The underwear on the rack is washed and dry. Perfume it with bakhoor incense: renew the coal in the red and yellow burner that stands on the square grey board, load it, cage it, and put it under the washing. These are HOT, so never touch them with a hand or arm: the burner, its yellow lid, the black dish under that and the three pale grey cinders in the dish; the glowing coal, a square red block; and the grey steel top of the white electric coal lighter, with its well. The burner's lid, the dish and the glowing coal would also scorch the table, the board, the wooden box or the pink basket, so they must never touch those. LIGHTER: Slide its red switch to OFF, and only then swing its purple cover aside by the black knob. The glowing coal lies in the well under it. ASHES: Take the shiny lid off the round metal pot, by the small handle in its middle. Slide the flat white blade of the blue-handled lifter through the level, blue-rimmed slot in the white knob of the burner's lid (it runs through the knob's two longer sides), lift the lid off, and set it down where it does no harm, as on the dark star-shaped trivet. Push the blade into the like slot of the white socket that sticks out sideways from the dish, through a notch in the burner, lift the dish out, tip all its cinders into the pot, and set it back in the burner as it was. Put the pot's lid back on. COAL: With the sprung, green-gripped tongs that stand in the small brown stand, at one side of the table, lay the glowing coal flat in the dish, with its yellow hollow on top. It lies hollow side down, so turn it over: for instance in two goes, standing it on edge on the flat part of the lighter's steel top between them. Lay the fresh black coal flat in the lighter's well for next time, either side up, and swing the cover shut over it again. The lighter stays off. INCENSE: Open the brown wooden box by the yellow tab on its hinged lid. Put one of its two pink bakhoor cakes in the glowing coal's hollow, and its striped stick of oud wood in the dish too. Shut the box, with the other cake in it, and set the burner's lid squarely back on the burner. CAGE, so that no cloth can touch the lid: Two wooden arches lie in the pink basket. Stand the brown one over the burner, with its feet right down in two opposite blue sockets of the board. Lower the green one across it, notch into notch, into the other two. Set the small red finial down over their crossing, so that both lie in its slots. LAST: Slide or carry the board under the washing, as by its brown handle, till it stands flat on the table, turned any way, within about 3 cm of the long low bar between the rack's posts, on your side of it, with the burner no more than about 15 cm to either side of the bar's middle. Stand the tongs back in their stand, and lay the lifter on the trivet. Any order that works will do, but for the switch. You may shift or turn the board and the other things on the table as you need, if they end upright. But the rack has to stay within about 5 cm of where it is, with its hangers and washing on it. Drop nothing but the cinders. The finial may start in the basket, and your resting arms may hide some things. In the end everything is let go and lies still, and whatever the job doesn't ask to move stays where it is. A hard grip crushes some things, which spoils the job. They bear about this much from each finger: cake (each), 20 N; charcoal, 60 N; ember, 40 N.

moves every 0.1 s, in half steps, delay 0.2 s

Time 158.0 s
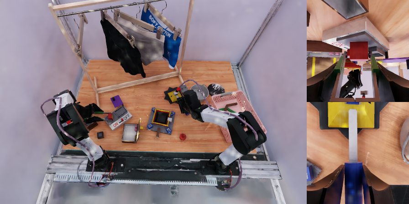C560 R544732380480568570592488538025 L424723357543590507483500599049

R494496511 L499442501
R497496506 L500454500
R497496506 L501468499
R497496506 L508472489508506500500
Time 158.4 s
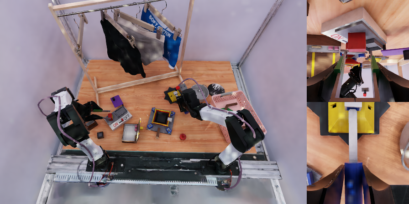C560 R543732381480568571592488538025 L423717357542590508483499599049

R497496506 L513468484520514503500
R497496506 L520460480533524507500
R497496503 L525460474541530507500
R497496503 L525466477542536508500
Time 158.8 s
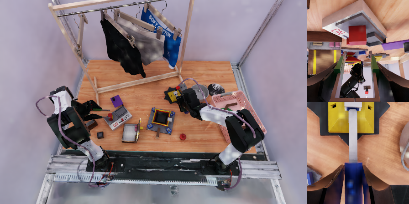C560 R543732382480568571592488538025 L425713355540591512487492599049

R497496503 L524472482542538511500
R497496503 L523476486542540514500
R497496503 L523476486542542517500
L523476489541544518500
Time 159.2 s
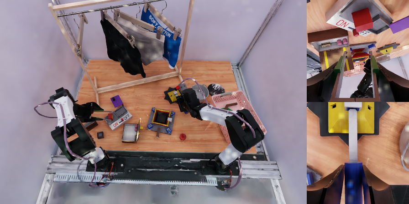C560 R543731382480568571592488538025 L429708351537590523504474596049

L521476490541546521500
L520480491538546524500
L518482490537544525500
L516482490535544527500
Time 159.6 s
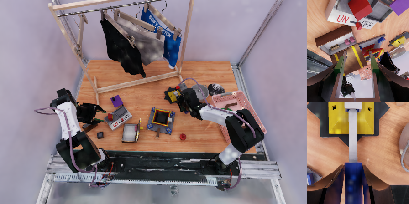C560 R543731382479567571592488538025 L434704346532589533529458586049

L513484490534542531500
L510486493533542532500
L507490493531542537500
L501490496528540540500
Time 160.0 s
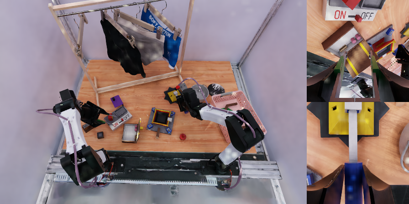C560 R543731382479567571592488538025 L437701343529587540548451573049

L499492499527540541500
L496490501526538542500
L493492504523534542500
L489496509518526535500
